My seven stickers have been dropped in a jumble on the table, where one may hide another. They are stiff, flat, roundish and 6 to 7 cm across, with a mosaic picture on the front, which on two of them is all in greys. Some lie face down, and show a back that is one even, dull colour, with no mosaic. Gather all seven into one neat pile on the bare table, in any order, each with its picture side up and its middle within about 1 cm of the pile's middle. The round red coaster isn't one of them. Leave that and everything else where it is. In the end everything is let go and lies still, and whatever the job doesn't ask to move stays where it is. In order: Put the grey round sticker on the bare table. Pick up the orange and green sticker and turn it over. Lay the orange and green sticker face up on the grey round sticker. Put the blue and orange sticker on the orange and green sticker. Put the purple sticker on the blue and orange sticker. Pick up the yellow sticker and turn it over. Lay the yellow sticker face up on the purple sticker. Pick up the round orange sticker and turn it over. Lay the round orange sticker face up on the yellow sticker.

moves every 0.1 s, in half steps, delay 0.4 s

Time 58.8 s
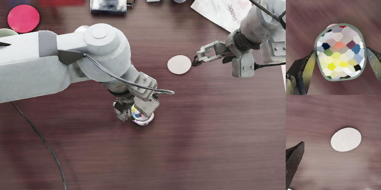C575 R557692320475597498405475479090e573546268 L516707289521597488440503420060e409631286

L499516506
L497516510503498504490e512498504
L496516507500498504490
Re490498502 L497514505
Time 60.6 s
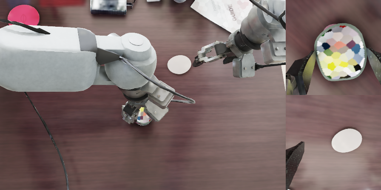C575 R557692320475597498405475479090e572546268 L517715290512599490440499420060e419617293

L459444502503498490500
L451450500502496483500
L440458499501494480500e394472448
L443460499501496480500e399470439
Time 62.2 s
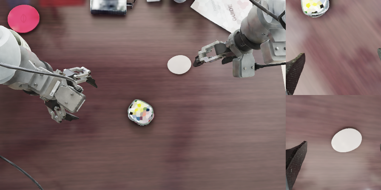C575 R557692320475597498405475479085e572546268 L482693290545589495451520415083e369609252

R478518514500500491500 L448472501502496483500
R469522518501500489500 L430470506501492480500
R481514511502500492500 L457482506502494487500
R477524515502498487500e486516520 L466482506501494489500
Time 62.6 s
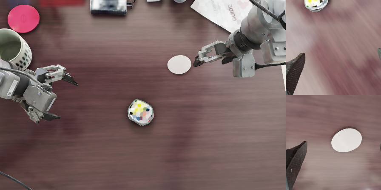C575 R557692320476597499405476480085e570546269 L472689290554584497456525414083e362609236

R470536521500500482500e483526530 L469476500502496487500
R456536521500498487500 L460478505501494489500
R470524516500498491500 L473482505500496491500
R483524512500498491500e505522518 L485484504501498494500
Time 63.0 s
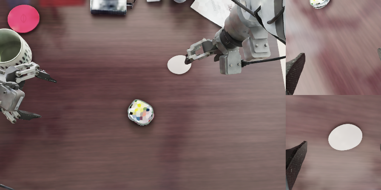C575 R553696324484599500403485480085e564548273 L463684290563577499462530413083e359609223

R488524510500498491500e522524518 L492486503
R484522505500500496500 L495486502500498496500
R486516506500500496500 L496486504
R493514505501500494500e517518511 L496488504
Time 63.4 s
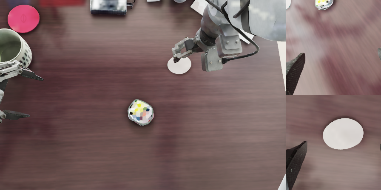C575 R548702327493600499402493480085e560552278 L456681291568574501466533412083e358609216

R493514505e529520510 L498486504502500496500
R487514503499500497500 L496486503
R489514504 L496490504
R493510505500500496500e519516507 L498490504502500496500
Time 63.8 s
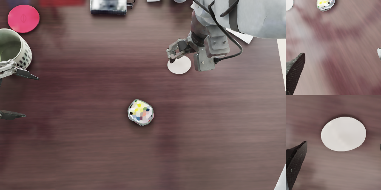C575 R546706328498600500402498479085e562556281 L455679291569573501467533411083e358609215

R498504504e527512504 L500492504
R493500501 L500494504
R496500500 L501496503
L502496501
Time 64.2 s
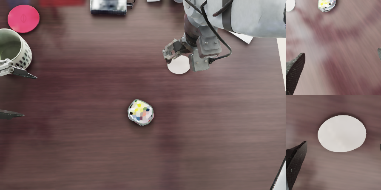C575 R545709329501600499402501480085e564559282 L455678291570571501467534412083e358609214

L502496501
L502496501
hold
hold
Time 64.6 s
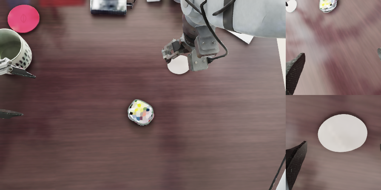C575 R544709329500600499402500480085e566560283 L454678291570571502468534412083e358609213

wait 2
R500514500
R500524500
R501528498e523526511
R502522501e527524509
R497518501
R497514501
R502514501
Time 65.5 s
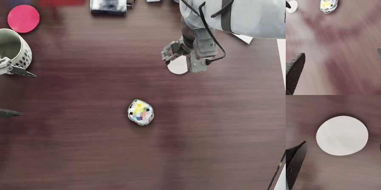C575 R544713328501600499402501480085e567562284 L454677291571571502468534412083e358609213

R502516501e515516505
R502514501e518516504
R499508502
hold
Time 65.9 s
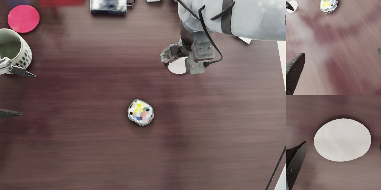C575 R544716328500600499402500480085e570566286 L454677291571571502468534412083e358609213

hold
hold
hold
R500500500502498501479
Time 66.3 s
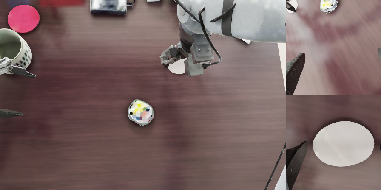C575 R544718328500600499402500480085e572568287 L454677291571571502468534412083e358609213

R500500500502498501479
R499500497499500502485
R503500499500500500495
R503500499500500500495
R500500500500500500495
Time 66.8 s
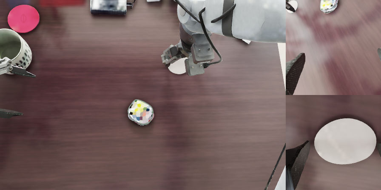C575 R544718329500600500402500479069e572568286 L454677291571571502468534412083e358609213

R500500500500500500505
hold
R499476497499500502490 L500500500500500500491
R496450496500500504490 L500500500500500500491
R486436497501500521490 L500500500500500500493
R479438492501498534490
R481442488500500536490
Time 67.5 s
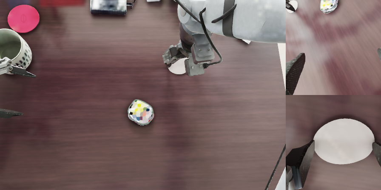C575 R544717328500600499402500479069e575567285 L454677291571571502468534412082e358609213

R472442484499500538490e567486450
R468444484501498538490e556490454
R475448483500498536490
R472450480500498536490
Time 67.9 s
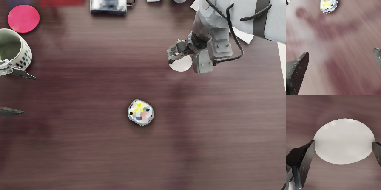C575 R542705326481598499404481479069e586563277 L454677291571571502468534412075e358609213

R467450481502500537490
R463450480501500538490e532502471 L519490507495498487500
R461452479499498538490e517498479 L538480514494498472500
R469458478499498533490 L542484519489496468500
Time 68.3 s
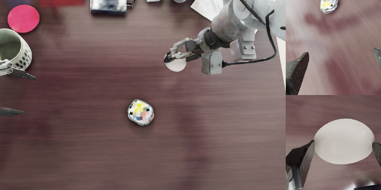C575 R536694323455590499413456478069e598562268 L454677291571571502468534412075e358609214

R466458479500498536490 L540486518487496467500
R461458479501498538490e524518487 L541488516489498468500
R460460478501500538490e513514497 L541490516489498468500
R464466473498498535490 L544490515487496467500
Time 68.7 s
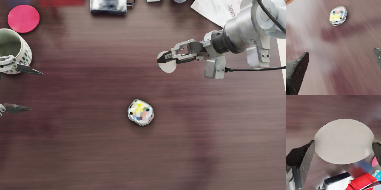C575 R529684318433574498428435477069e606565262 L462672293581558500475536410075e358609217

R462466472498498535490 L544490515487496467500
R456466476499498538490 L545492513489498468500
R454466475499498538490 L547494514489498468500
R454470475499498538490e507540517 L547498512487498467500e515550541
